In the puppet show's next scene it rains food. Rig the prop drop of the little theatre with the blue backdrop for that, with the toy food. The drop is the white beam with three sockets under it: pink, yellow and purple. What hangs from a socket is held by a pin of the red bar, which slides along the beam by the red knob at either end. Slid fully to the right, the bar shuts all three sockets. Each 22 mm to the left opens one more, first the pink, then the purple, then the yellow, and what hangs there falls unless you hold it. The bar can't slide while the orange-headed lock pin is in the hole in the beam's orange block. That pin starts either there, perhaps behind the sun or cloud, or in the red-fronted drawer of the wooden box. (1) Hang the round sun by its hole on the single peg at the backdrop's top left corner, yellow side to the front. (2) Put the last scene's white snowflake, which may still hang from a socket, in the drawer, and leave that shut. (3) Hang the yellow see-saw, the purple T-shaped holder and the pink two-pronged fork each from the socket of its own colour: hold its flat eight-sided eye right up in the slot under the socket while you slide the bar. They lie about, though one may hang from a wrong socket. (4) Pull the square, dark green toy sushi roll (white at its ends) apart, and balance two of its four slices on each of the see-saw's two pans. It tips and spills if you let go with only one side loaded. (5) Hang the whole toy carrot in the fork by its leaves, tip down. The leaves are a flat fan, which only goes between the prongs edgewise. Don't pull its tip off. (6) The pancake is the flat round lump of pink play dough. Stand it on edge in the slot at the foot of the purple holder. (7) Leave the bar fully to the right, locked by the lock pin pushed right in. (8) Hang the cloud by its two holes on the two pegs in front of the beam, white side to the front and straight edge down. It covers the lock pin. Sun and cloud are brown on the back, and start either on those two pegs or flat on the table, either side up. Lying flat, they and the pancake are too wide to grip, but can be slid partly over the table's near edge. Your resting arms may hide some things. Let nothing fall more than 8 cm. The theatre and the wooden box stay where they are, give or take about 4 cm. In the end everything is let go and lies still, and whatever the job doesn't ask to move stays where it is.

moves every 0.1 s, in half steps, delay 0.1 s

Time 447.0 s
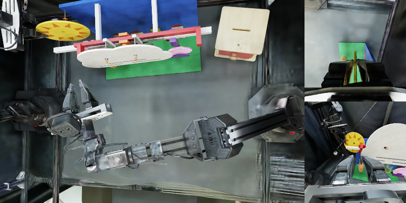C575 R410634270469507595595500531025 L381643308512599504507503400004

L505508507
L507510507
L507510507
L508508509
L508508509
L507510507
L507508507
L508508509
L508508509
L508510509
L508510509
L510512512
L513516516
L516518517
L513516516
L512514512
L505508505
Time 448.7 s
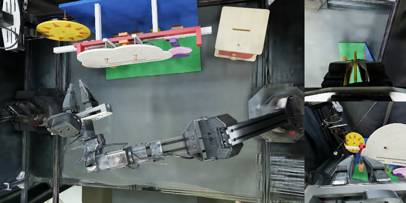C575 R410634270469507595595500531025 L381644309512599504507503400004

L502504500
L502504502
L505504503
L505508507
L505508507
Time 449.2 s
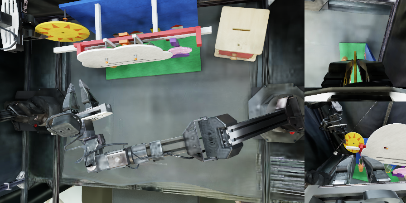C575 R410634270469507595595500531025 L381643308512599503507502400004

L507508507
L508508509
L508508509
L508508509
L508510509
L508508509
L508508509
L508508509
L508508509
L509510513
L511508516
L509506517
L509504515
L509506515
L511506516502500498497
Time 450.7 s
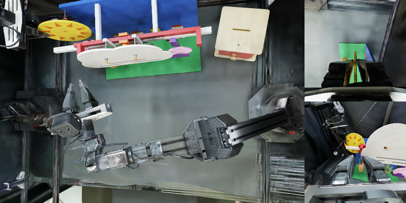C575 R410634270469507595595500531025 L382645310511599502507501400004

L509506513
L505502507
L503504504
L503504504
L503504504
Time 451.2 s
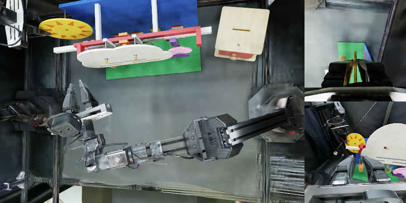C575 R410634270469507595595500531025 L383645311512599503507502400004

L500504502
L500504502
L502504502
L500504502
L500504502
L500504502
L502504502
L500504502
L500504502
L500504502
L502504502
L502504502
L500502500
L497502496
L495500497
L495500497
L497500494
L495498493
L497500496
L502502500
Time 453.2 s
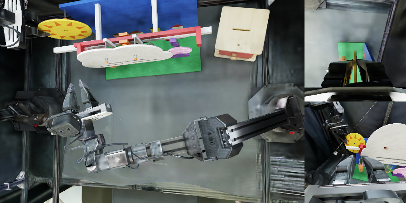C575 R410634270469507595595500531025 L382644310512599503507503400004

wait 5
L501502506
L500502510
L500500512
L500496512
L501494514
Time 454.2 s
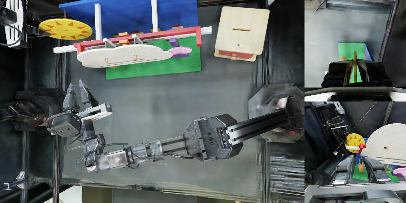C575 R410634270469507595595500531025 L382646311512599502506501400004

L499494516
L499492518
L498494521
L498494523
L495494527502494500497
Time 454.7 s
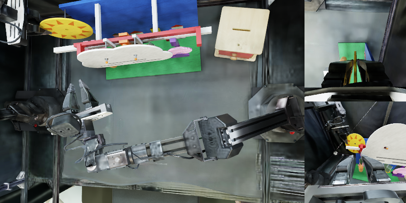C575 R410634270469507595595500531025 L383646312512599500503500400004

L494494530504492499497
L492492532504492499497
L491494528506492499497
L491494526506490499497
L490494524506490499497
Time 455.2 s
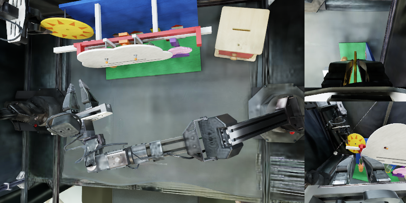C575 R410634270469507595595500531025 L383646312511599498501498400004

L490494524506490499497
L490494524506490499497
L490494524506490499497
L490494524506490499497
L490494524506490499497
L490494524506490499497
L490494524506490499497
L490494524506490499497
L490494524506490499497
L490494524506490499497
L490494524506490499497
L490496522506490499497
L491492508506490499497
L490492492506490499497
L490492481506490499497
L493494473504494499497
L497498476
L501500475
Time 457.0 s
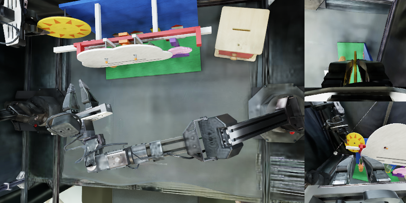C575 R410634270469507595595500531025 L381644311512599503508502400004

L505500475
L506500477
L505500483
L503500493
L502498500
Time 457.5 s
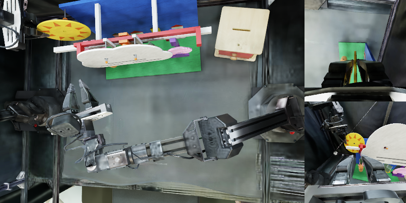C575 R410634270469507595595500531025 L381644310512599503508502400004

hold
L505498503
L503498504
L503498506
L503498504
L504498499
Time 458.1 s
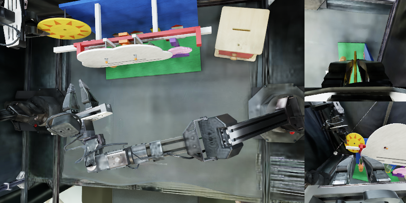C575 R410634270469507595595500531025 L381645311512599502508501400004

L503498493
L502498491
L502498491
L502496491
L502498491
L502498491
L502498491
L502498491
L502498491
L503496493
L503498493
L503500495
L503498495
L503500495
L503500495
L503500495
L503500495
L503500495
L501498496
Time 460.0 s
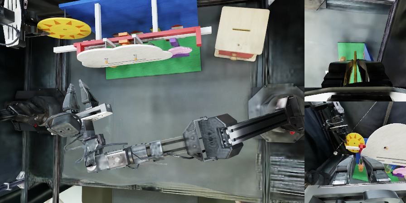C575 R410634270469507595595500531025 L381645311512599503508502400004

hold
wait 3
L501498504
L503496507
L502496512
L503498514
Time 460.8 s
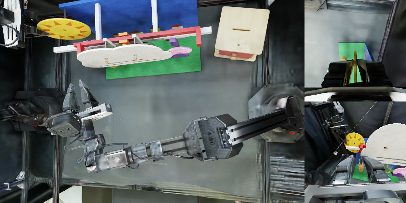C575 R410634270469507595595500531025 L382644311512599502507501400004

L503500514
L501500514
L499498518
L500498520
L498498521
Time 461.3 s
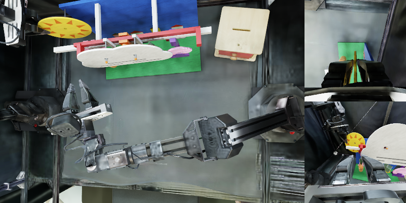C575 R410634270469507595595500531025 L382644312512599502506501400004

L498498523
L498498523
L498498523
L499500515
L499502506
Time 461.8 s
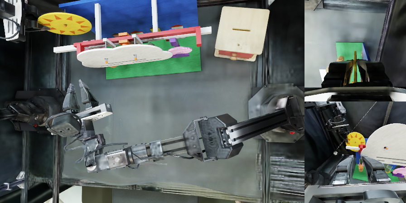C575 R410634270469507595595500531025 L382644315512599502506501400004

L499500504
L499500504
hold
L499500504
L499500504
L499500504
L499500504
L499500504
L499500504
L500504508
L499508515
L498508513500498500525
L500504508500500500525
L501502504500500500519
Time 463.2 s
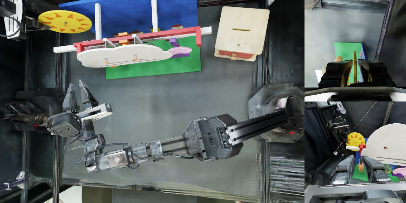C575 R410634270469507595595500531025 L382645317512599502507502400017

hold
hold
hold
hold
L498486502
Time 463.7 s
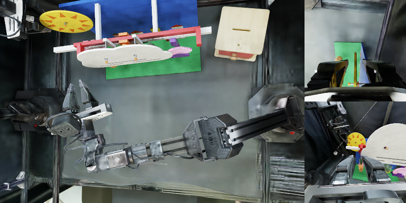C575 R410634270469507595595500531025 L382645317512599502507501400028

L496470501
L492448500
L492434500
L490432500
L488432500
